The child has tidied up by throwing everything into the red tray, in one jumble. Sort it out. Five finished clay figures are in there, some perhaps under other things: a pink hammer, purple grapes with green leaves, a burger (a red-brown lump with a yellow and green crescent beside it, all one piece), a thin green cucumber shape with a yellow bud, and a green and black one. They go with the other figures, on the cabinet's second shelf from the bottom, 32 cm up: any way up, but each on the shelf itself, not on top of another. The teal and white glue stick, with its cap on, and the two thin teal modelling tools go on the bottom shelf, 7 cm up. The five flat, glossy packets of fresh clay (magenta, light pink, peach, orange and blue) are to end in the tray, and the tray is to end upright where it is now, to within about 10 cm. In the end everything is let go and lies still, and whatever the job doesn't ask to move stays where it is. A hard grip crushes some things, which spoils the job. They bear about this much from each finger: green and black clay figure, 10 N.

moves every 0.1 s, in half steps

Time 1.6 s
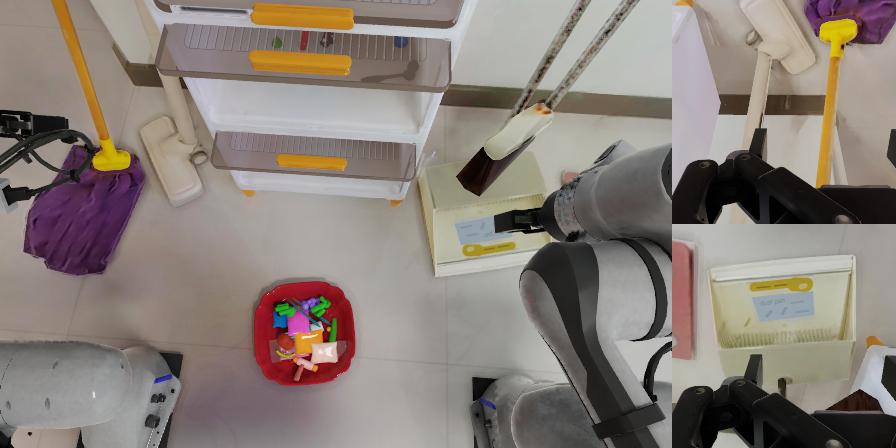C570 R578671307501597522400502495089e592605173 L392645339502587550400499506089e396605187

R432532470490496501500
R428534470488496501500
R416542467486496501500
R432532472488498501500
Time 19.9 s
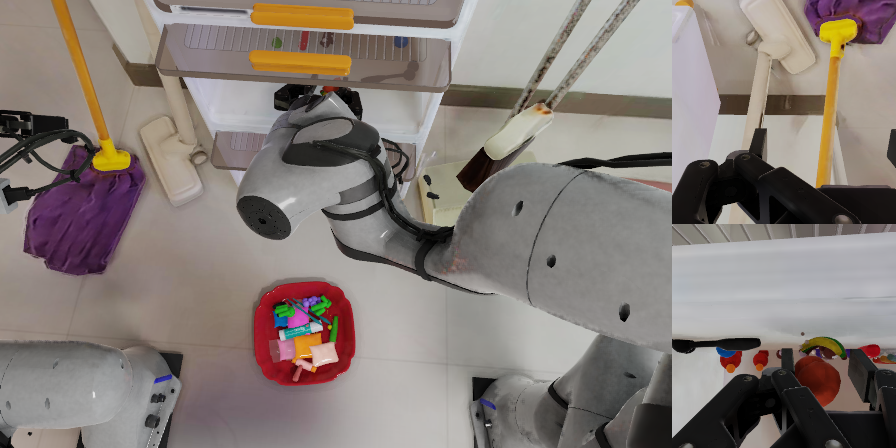C570 R500658368520544587403500523047e575580248 L392645339502587550400499506089e396605187

hold
hold
hold
hold
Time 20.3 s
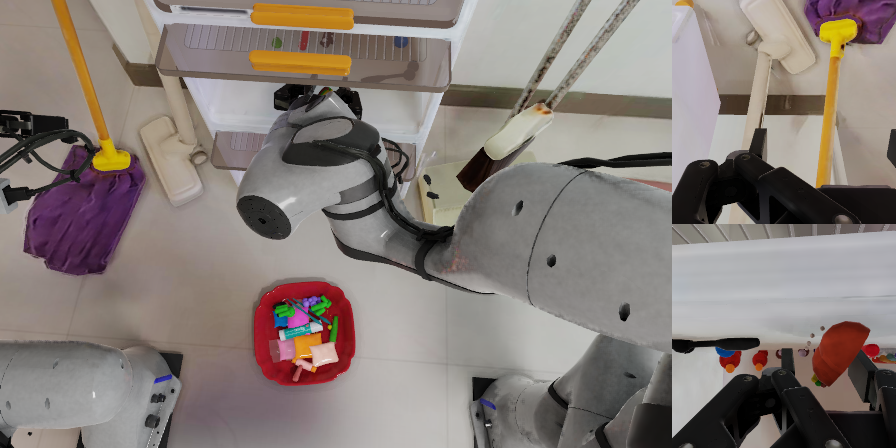C570 R499658368520544587403500522047e575580248 L392645339502587550400499506089e396605187

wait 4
R499482488506500498500
R497466480514500495500
R493454454516500495500
R492448430518502495500
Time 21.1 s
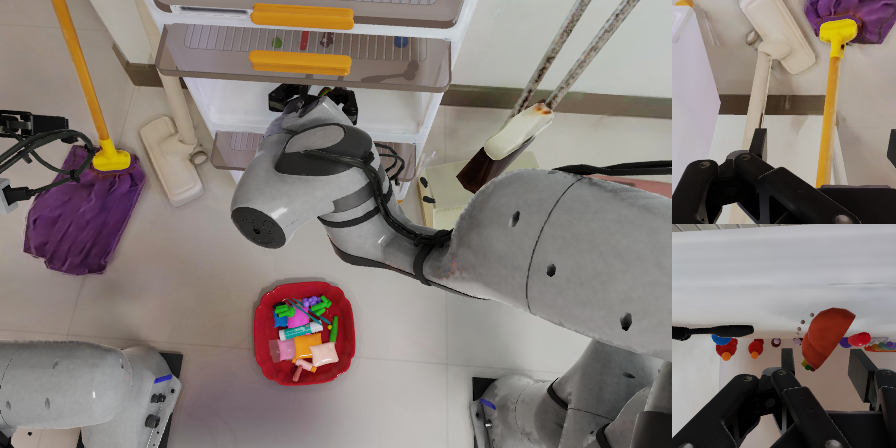C570 R497654366520540590402500522047e575580247 L392645339502587550400499506089e396605187

R498460436512502497500
R501474424506502500500
R505486416500502500500
R504494402496502500500
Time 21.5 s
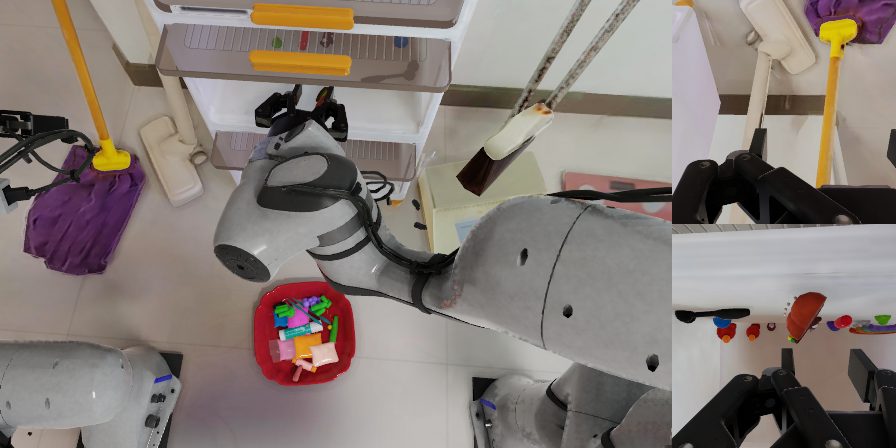C570 R493650357519536591402500521047e577579244 L392645339502587550400499506089e396605187

R503500390490504501500
R503504386488504501500
R505506385488504501500
R511506415490504501500
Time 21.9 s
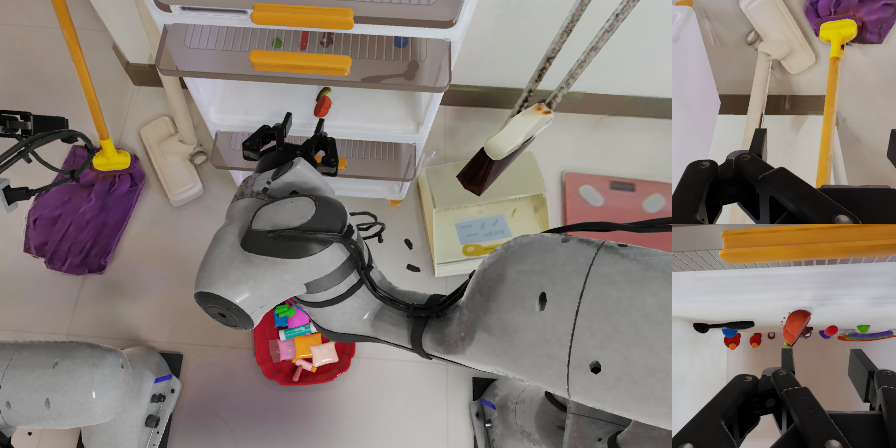C570 R490651342519540590402499521047e580578241 L392645339502587550400499506089e396605187

R515518419486504501524
R517530419480504503524
R514538409476506503522
R515528425482504501513
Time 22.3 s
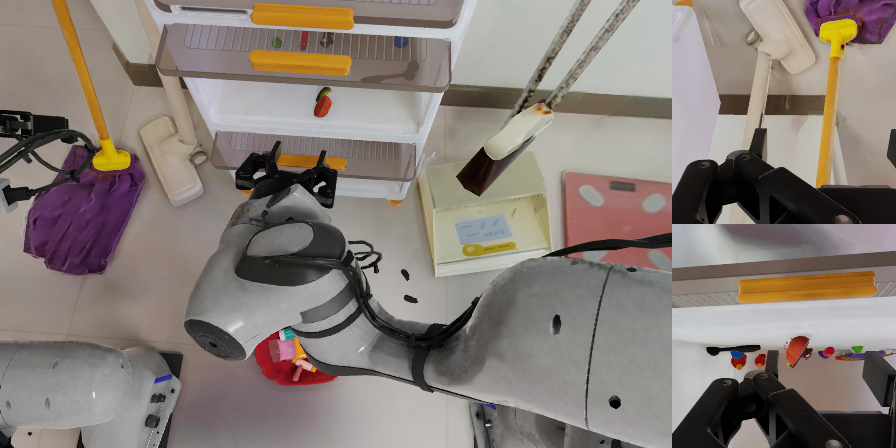C570 R488655332518548586402497522069e582578240 L392645339502587550400499506089e396605187

R516538427478504501500
R520550429474504504500
R519564425468506506500
R518576427464504508500
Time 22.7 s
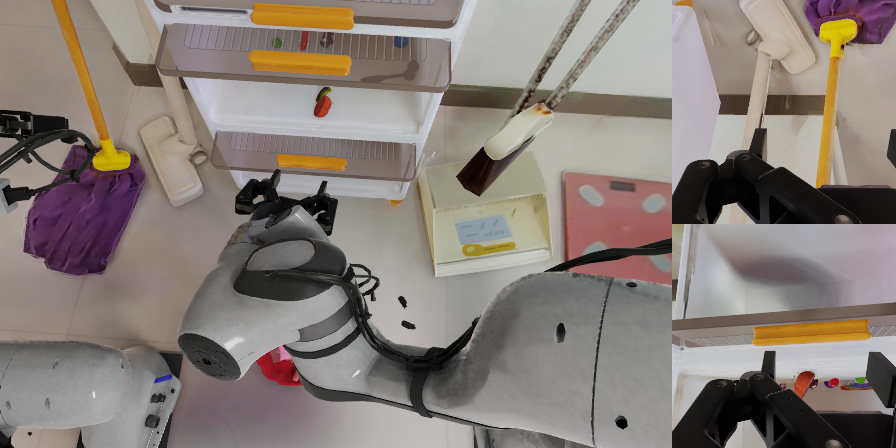C570 R488662323518558579403497525071e582578239 L392645339502587550400499506089e396605187

R516582431461504510500
R516578439462502508500
R519580443462502508500
R519582445460502508500
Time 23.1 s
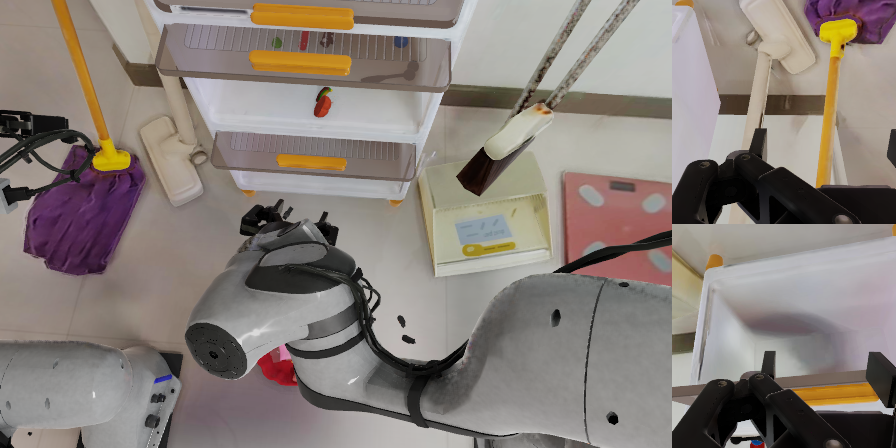C570 R489674315516572567404495528071e582578239 L392645339502587550400499506089e396605187

R519578447462502508500
R517580447462502508500
R515584445461502510500
R515580447462502508500
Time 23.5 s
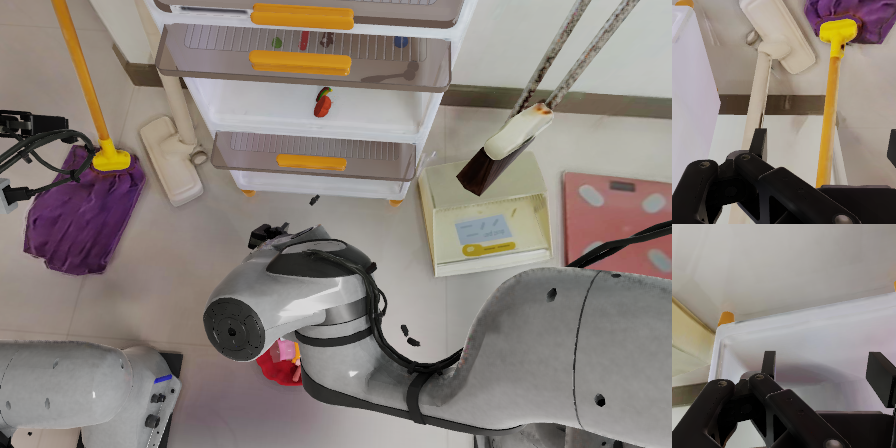C570 R490686308513584553405495531071e582578240 L392645339502587550400499506089e396605187

R513584447462502508500
R513586447460504508500
R511582449462504508500
R511584449462504506500
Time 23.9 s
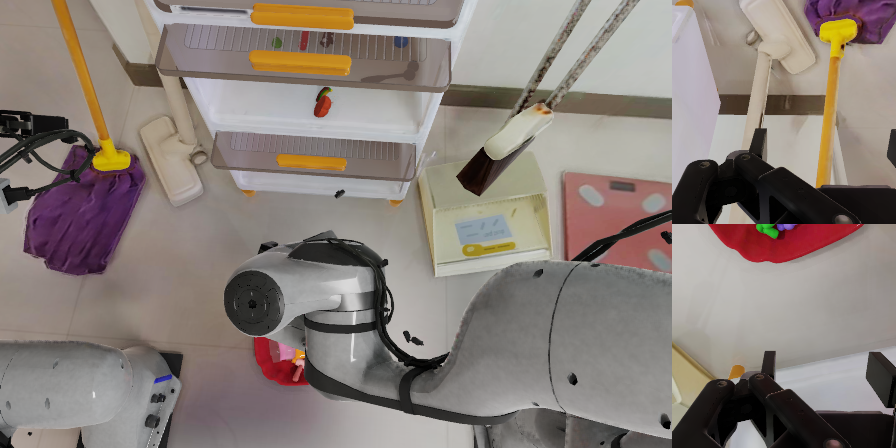C570 R490698301510592537406496535071e581578241 L392645339502587550400499506089e396605187

R509586447462502506500
R507586449464502506500
R507580455470502506500
R506570464478502505500
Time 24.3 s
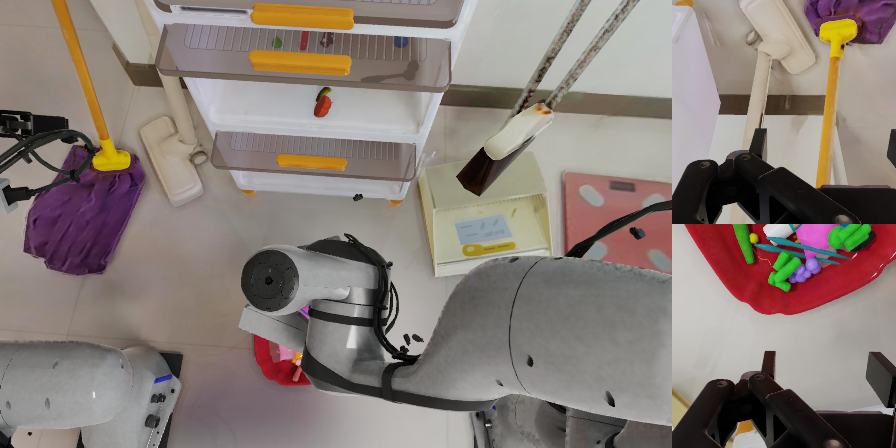C570 R491709295507597523407498538071e576579243 L392645339502587550400499506089e396605187

R506560468482500503500
R506550472486500503500
R507540476488498501500
R505528482490498501500
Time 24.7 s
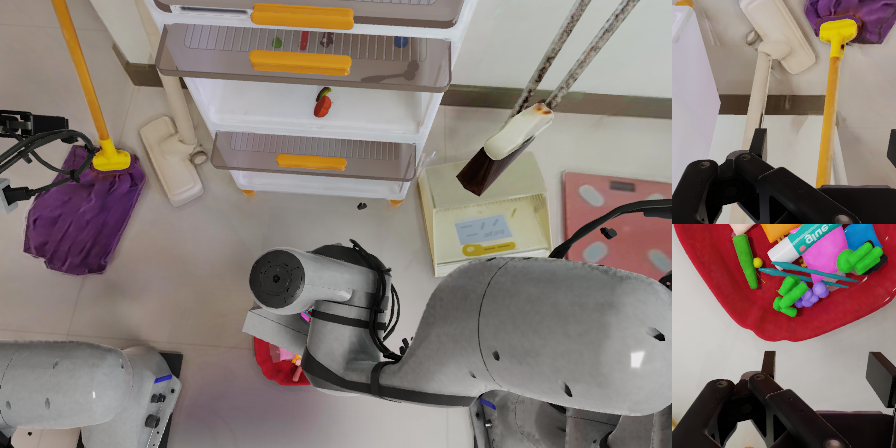C570 R491716292507598518408499538071e572580244 L392645339502587550400499506089e396605187

R505522484492498500500
R505520484494498500500
R505522484
R505524484
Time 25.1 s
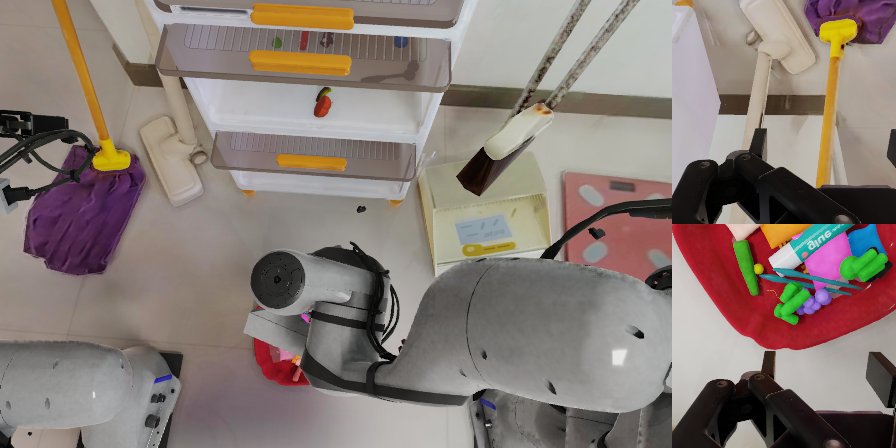C570 R491719291507598517408500538071e570580244 L392645339502587550400499506089e396605187

R505524484
R505520484
R505514486
R507508488
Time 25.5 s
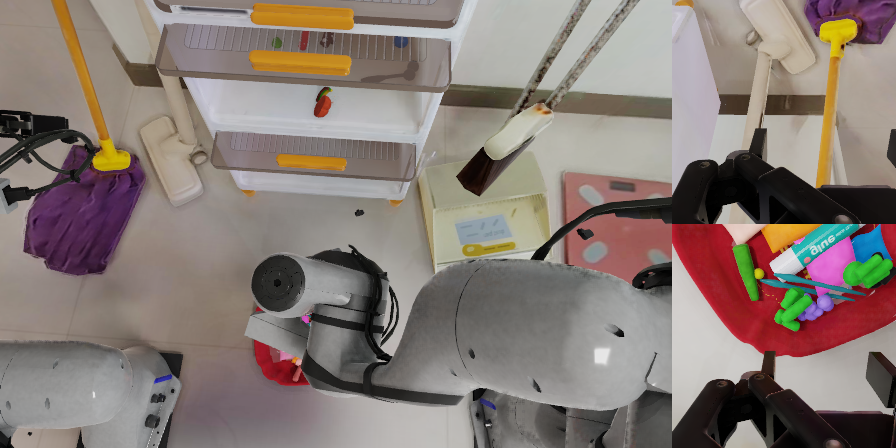C570 R491721291507598516407500537071e568581244 L392645339502587550400499506089e396605187

R507506488
R507504488
R505504490
R503500492
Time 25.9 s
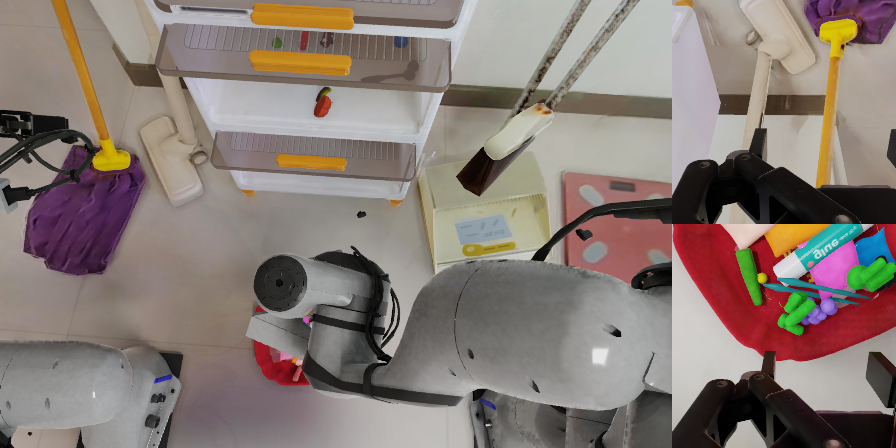C570 R491722290507599515408500538071e568581244 L392645339502587550400499506089e396605187

R502498494
R502498496
R500496498
hold
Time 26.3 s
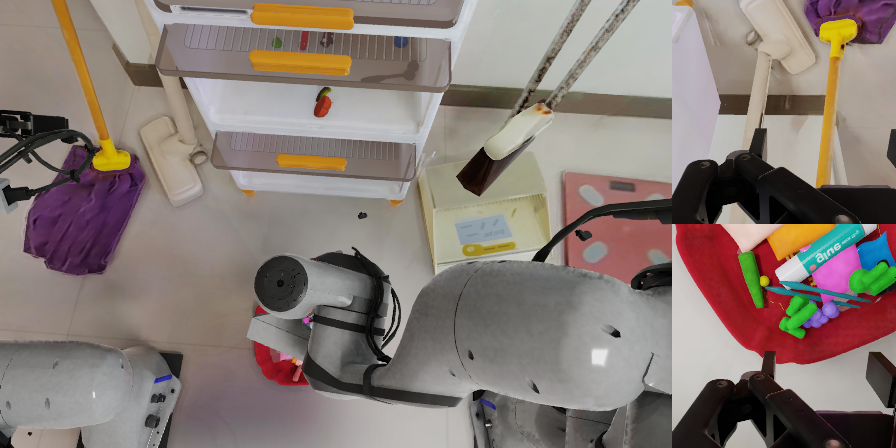C570 R491722289507599515407501538071e568581244 L392645339502587550400499506089e396605187

R500496500
R502496500
hold
hold
hold
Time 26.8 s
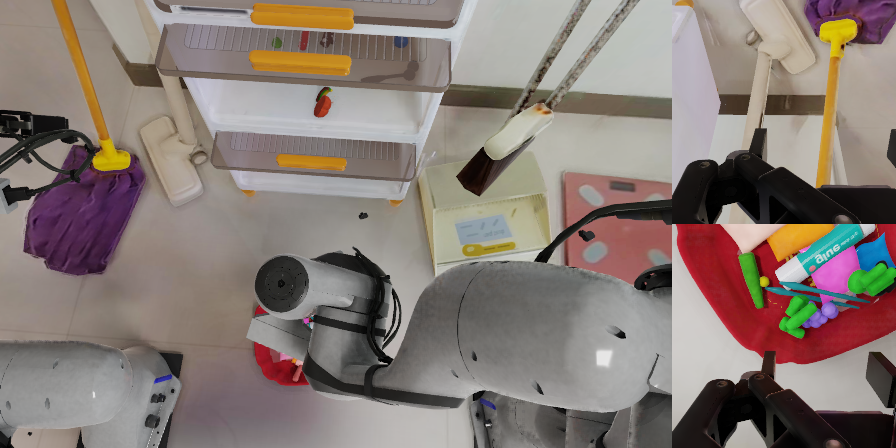C570 R491722289506599515407500537071e569581244 L392645339502587550400499506089e396605187

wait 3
R500518498502498500500
R500534494504494500500
R497556488508488498500
R495576488510484495500
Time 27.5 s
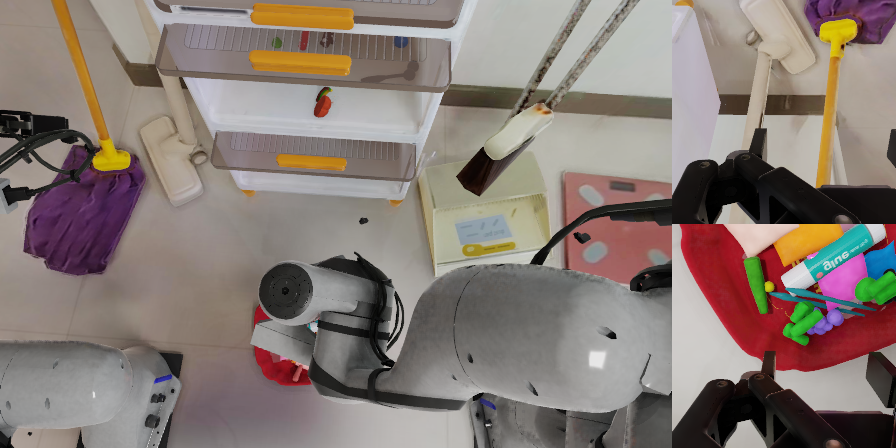C570 R492725288506599516406500534071e567581244 L392645339502587550400499506089e396605187

R494582494510488497500
R492582500508494498500
R492572506506498498500
R491562511
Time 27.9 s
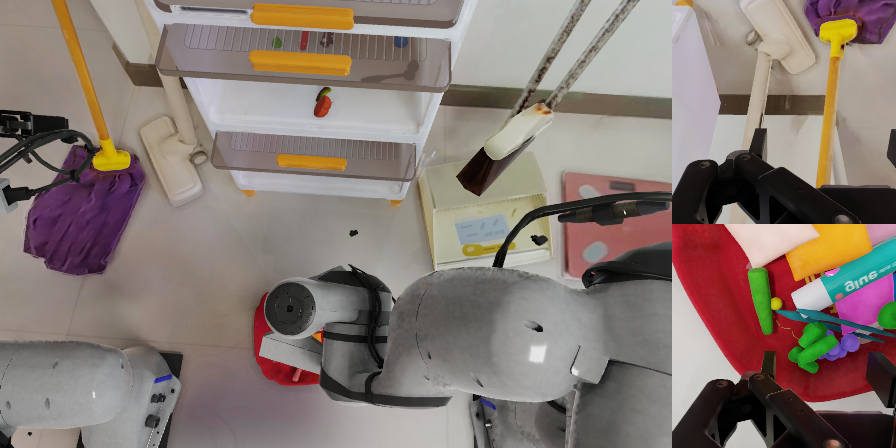C570 R493734286506598518404501529071e561584246 L392645339502587550400499506089e396605187

R489550515
R487544519
R487534519506502502500
R487528517506502502500
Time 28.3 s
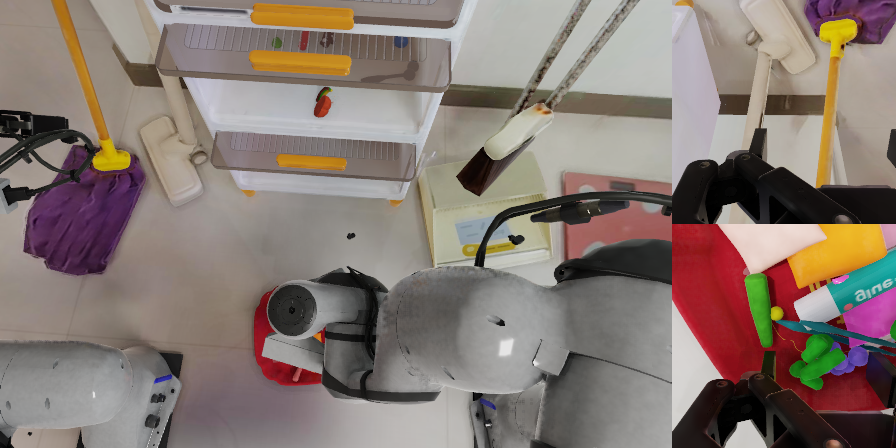C570 R493740287506598518404501529071e556586247 L392645339502587550400499506089e396605187

R489522515
R489520515
R489516513
R489514513
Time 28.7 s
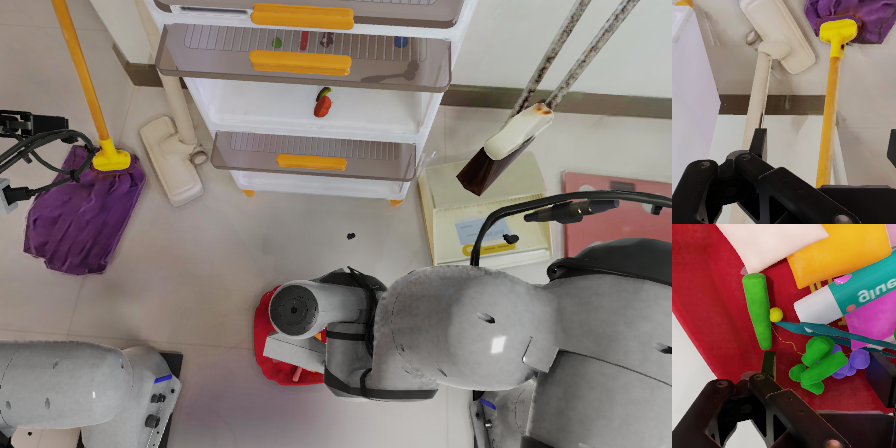C570 R493741287506598518404500528071e555587248 L392645339502587550400499506089e396605187

R489512513
R489512513
R489512511
R491512509
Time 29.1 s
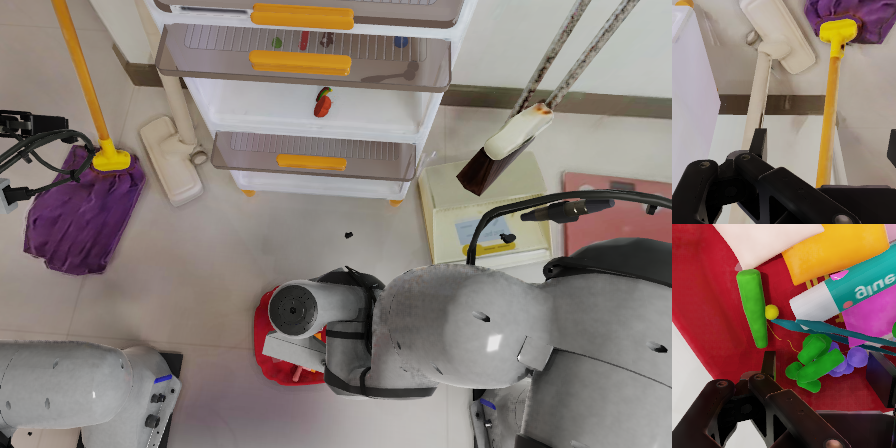C570 R492741288506598519404500529071e554588248 L392645339502587550400499506089e396605187

R492508504502502498460
R494506502502502498460
R496500500500500500460
R504500500500500498460
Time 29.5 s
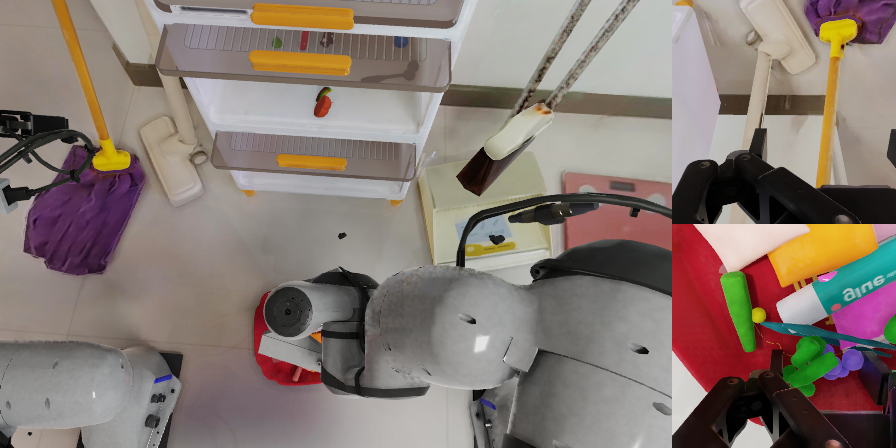C570 R491742289506598520404499530061e552589248 L392645339502587550400499506089e396605187

R506500498500500498460
R506500500500500498460
R506500500
R506500500
R506500500
R506500500
R506488500
R506476500
R506462500
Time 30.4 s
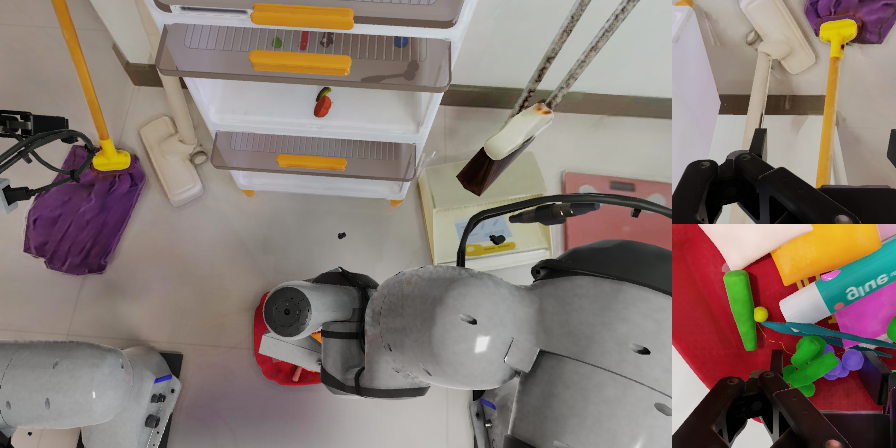C570 R492742289507598520405501530061e553588248 L392645339502587550400499506089e396605187

R502448498
R498426496
R496408494
R496396492
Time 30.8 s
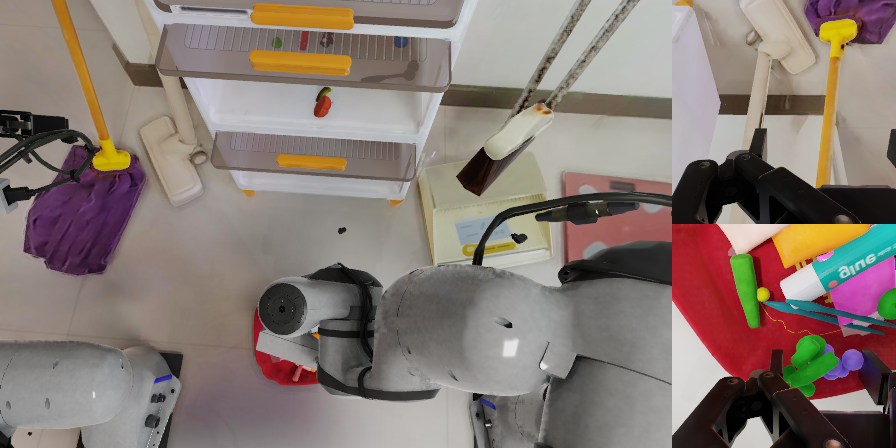C570 R492735290508597521405501531061e558585246 L392645339502587550400499506089e396605187

R497390488496496504490
R499404486494496504490
R501420484494496504490
R503448482494496504490
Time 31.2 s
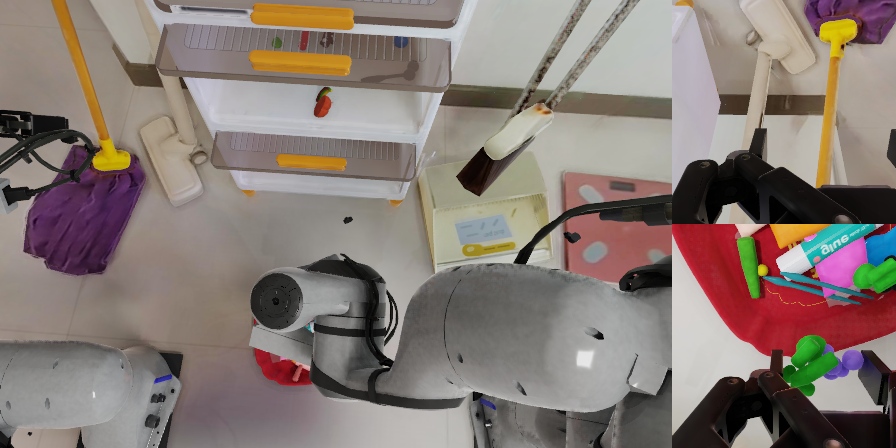C570 R491723291508597522405501531061e567582244 L392645339502587550400499506089e396605187

R503468482494496502490
R503482482494496502490
R501488484494496502490
R501490484494496502490
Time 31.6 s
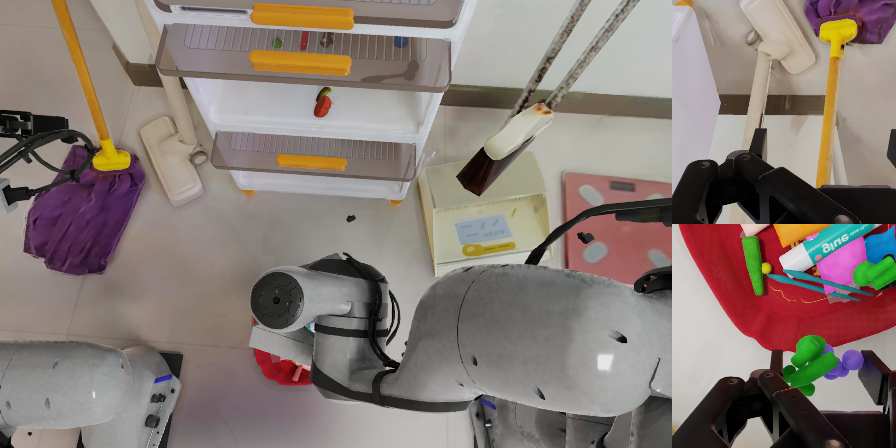C570 R492721290508597521405501531061e569581244 L392645339502587550400499506089e396605187

R499488486496496504490
R499488488
R500490492
R502494496
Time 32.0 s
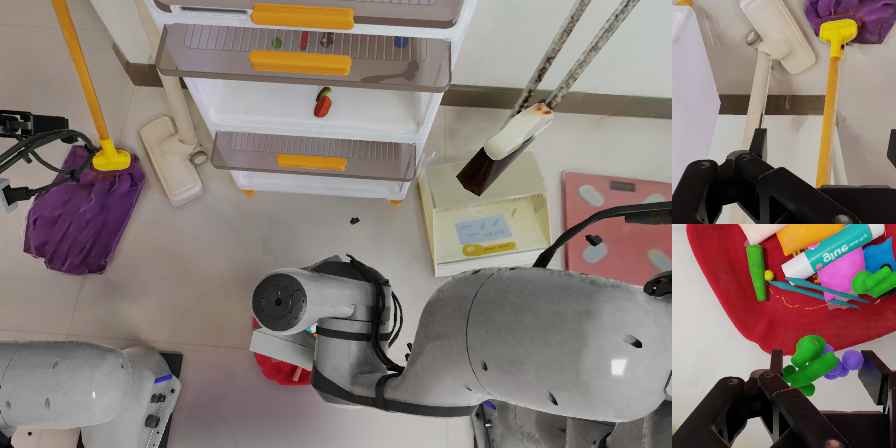C570 R491720288507598520404500530061e571580243 L392645339502587550400499506089e396605187

hold
hold
R498502504
R496504506
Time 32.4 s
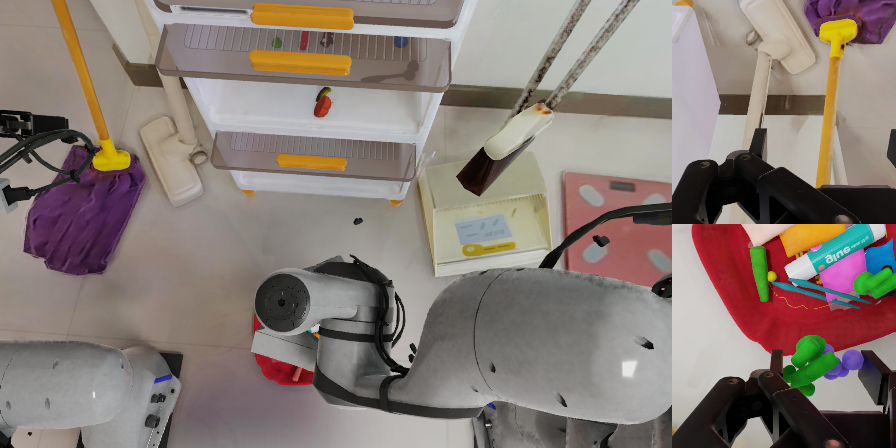C570 R492719288506598520404500530061e572580243 L392645339502587550400499506089e396605187

R496502506
R496502504
R496504502
R496504500
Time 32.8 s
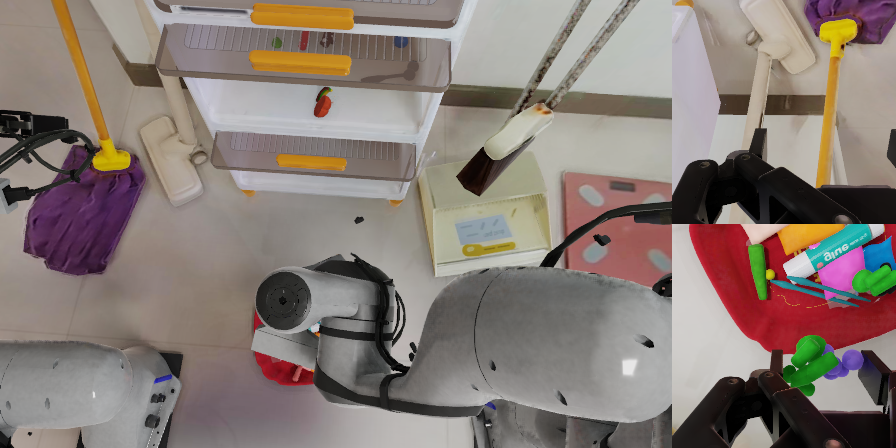C570 R492719288506598520405500530061e572580243 L392645339502587550400499506089e396605187

R496504500
R498504502
R498504502
R498504502
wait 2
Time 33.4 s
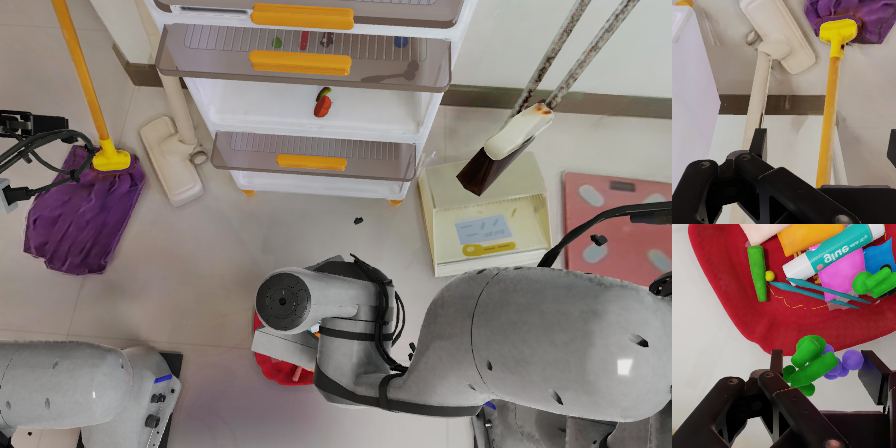C570 R492720288506598520404500530061e571580243 L392645339502587550400499506089e396605187

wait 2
R498498502
R496478506504498500490
R497458508508498500490
R495420516516494499490
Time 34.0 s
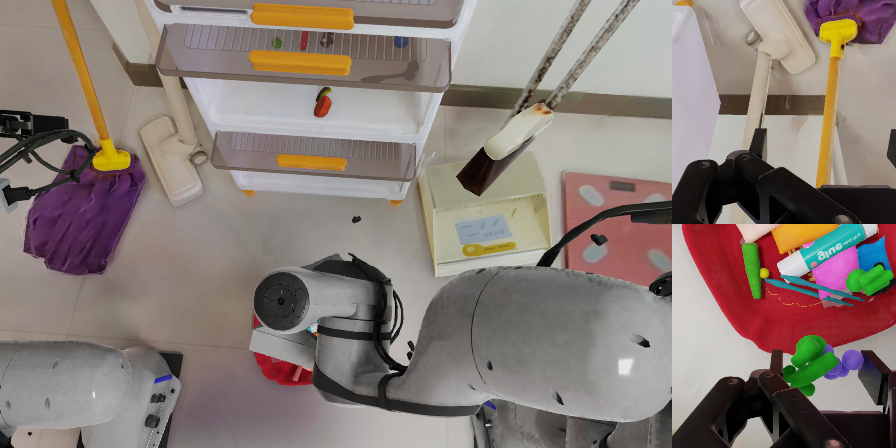C570 R490718289505598521404499528061e572580243 L392645339502587550400499506089e396605187

R497386520522494499490
R496356532532492498490
R493340545540490500490
R490344559548490499490
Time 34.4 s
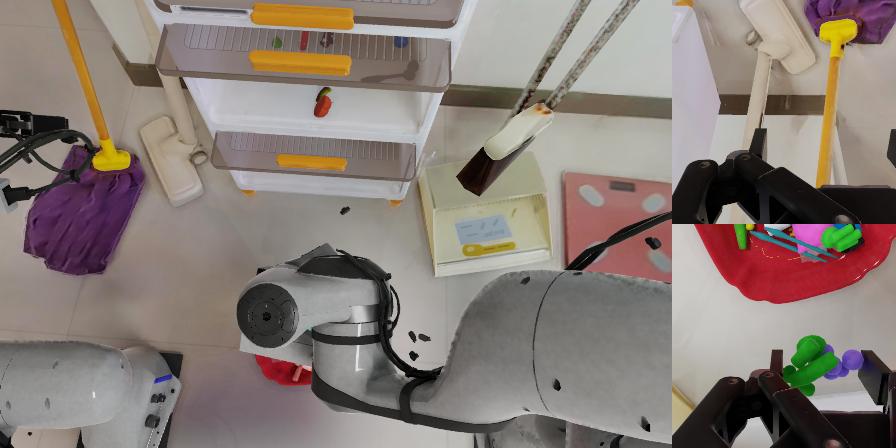C570 R487700295503593536402495520061e581578241 L392645339502587550400499506089e396605187

R486356569552490499490
R483368577554490497490
R479376581556490497490
R477380584556490495490
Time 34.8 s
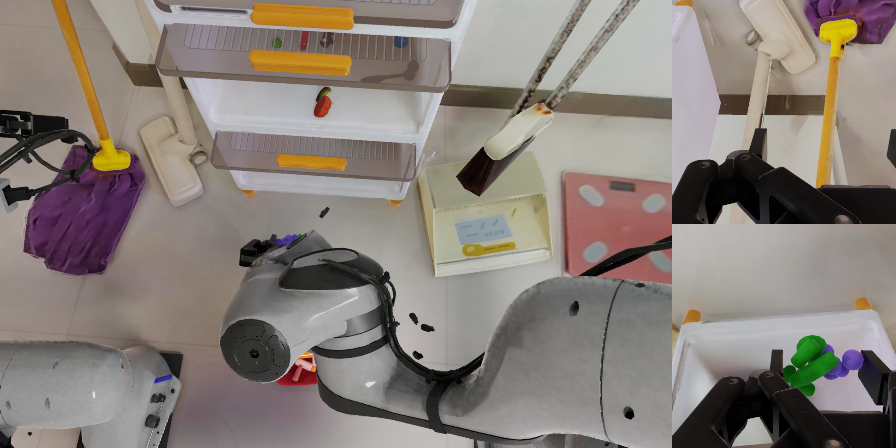C570 R484683304500583556401492512061e586577238 L392645339502587550400499506089e396605187

R475378586556490495490
R474378592556492495490
R472378598556492495490
R474400598546494495490
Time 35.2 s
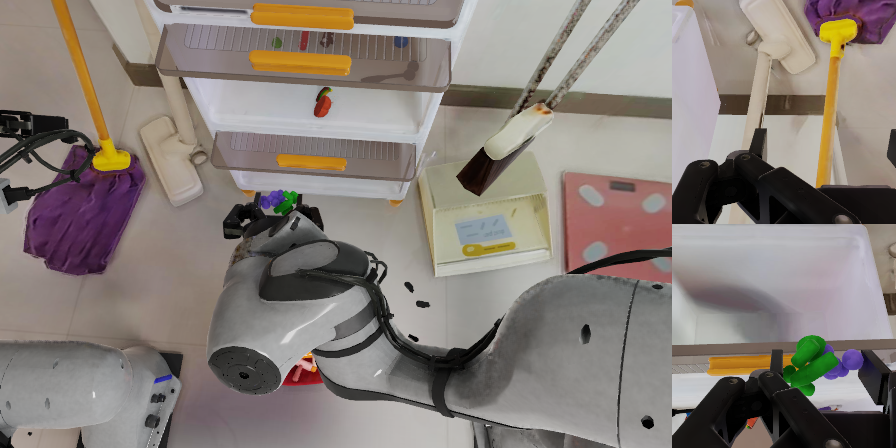C570 R479666318498564577400494502061e586577238 L392645339502587550400499506089e396605187

R478422596538498496490
R478442594532500496490
R482460571524500497490
R485474575518502499490
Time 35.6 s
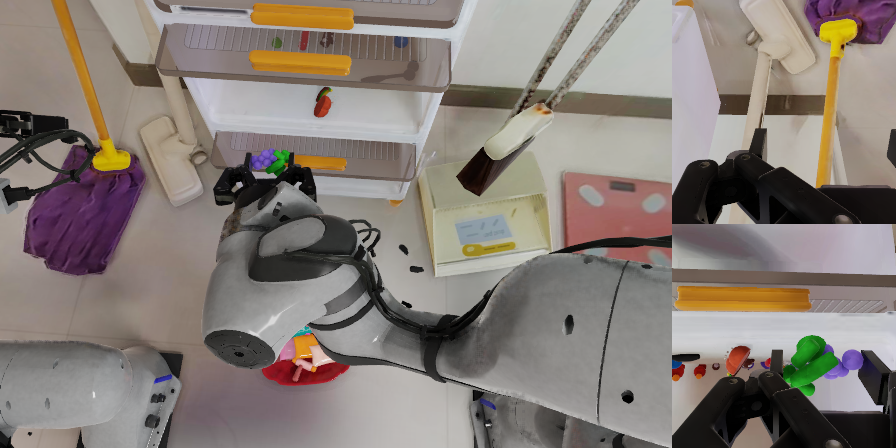C570 R476655332497550586400497498061e583578239 L392645339502587550400499506089e396605187

R487480583516502499490
R486482595514500501490
R485486579510500501490
R485496581506500504490
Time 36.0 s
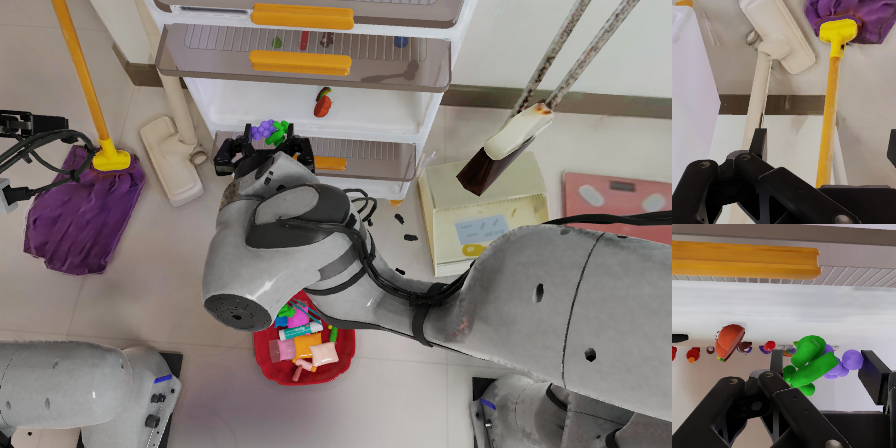C570 R476653343498546589400498499061e578578242 L392645339502587550400499506089e396605187

R483500585504500504490
R484504595
R487504579
R485506583
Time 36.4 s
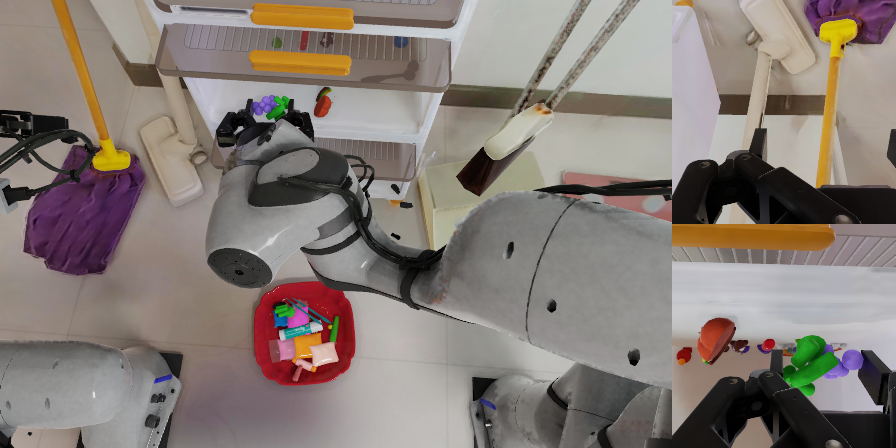C570 R476654355498546589400497500061e574580246 L392645339502587550400499506089e396605187

R485504579
R483502577
R486500561
R485502553
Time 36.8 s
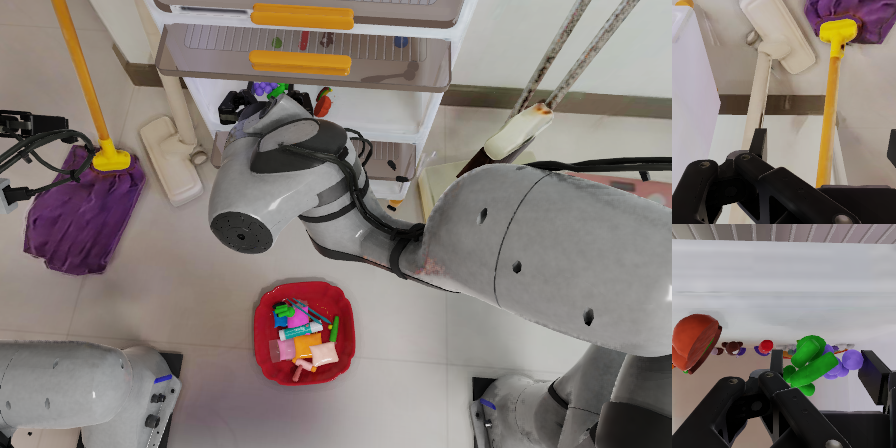C570 R475655365498545589400496500061e569582250 L392645339502587550400499506089e396605187

R487504545504496498490
R486504541504496498490
R490504537504496498490
R490504531
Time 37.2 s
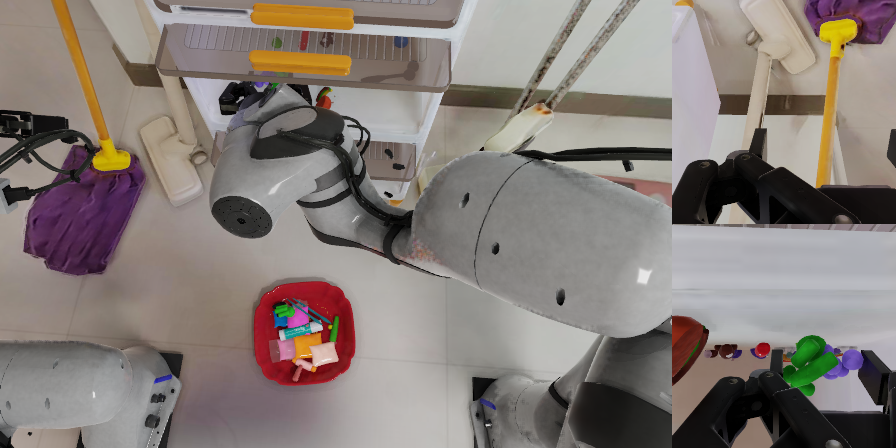C570 R475657370498545589400496500061e566583252 L392645339502587550400499506089e396605187

R490502527
R492502525
R492502525
R492502525
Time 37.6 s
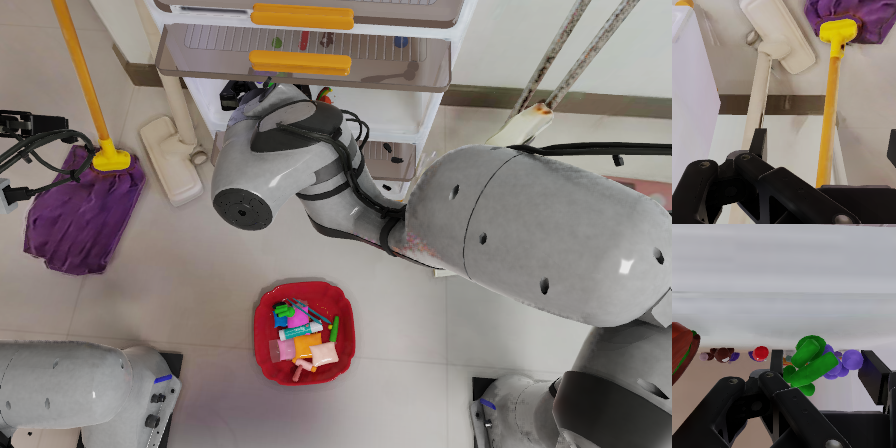C570 R474658373498545589400497500061e565584254 L392645339502587550400499506089e396605187

R493500518
R493498514
R493498508
R494498506502496500514
